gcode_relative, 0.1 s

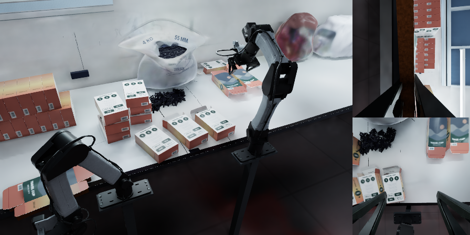R 273 -356 295, 44 1 -90, -2 -100 -2, 98. L 63 566 15, 90 42 -10, 10 1 99, 19. Camera -650 365 819, 75 -31 -58, -38 -92 0

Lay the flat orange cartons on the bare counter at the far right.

T2 G91 G1 X0.1 Y0.5 Z3.5 A0.3 B0.0 C0.0 S0.0
